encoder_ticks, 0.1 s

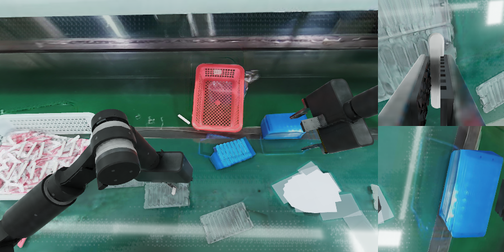R joints -60 50 71 -104 59 97 -76, 524 -358 126, 21 27 -94, 93 22 28, 80. L joints -107 -109 148 -94 -14 105 -60, 402 -21 65, -2 -26 -96, -11 -96 26, 7. Camera 229 -85 619, 53 4 -84, 2 -100 -4
1361,2619,2852,864,2715,3155,1180,80,830,807,3733,981,1892,3244,1366,7

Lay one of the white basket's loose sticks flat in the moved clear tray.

1355,2623,2848,865,2719,3158,1182,80,834,767,3851,1061,1876,3159,1275,0
